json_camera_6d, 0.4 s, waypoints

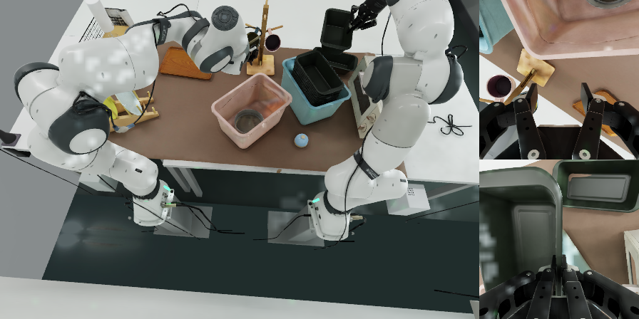R 485 -567 975, -32 30 90, 91 37 20, 8. L 18 -380 909, 16 -5 99, -85 50 16, 58. Camera 951, 1 -42 -91
{"right": {"position": [0.485, -0.567, 0.975], "rotation": [0.269, -0.880, 0.392, 0.907, 0.368, 0.205], "gripper": 0.008}, "left": {"position": [0.018, -0.380, 0.909], "rotation": [0.500, 0.865, -0.041, -0.851, 0.500, 0.160], "gripper": 0.058}}

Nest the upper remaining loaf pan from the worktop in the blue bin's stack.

{"right": {"position": [0.443, -0.508, 0.942], "rotation": [-0.101, -0.904, 0.416, 0.951, 0.036, 0.309], "gripper": 0.000}, "left": {"position": [-0.023, -0.375, 0.898], "rotation": [0.468, 0.883, -0.032, -0.867, 0.466, 0.175], "gripper": 0.060}}
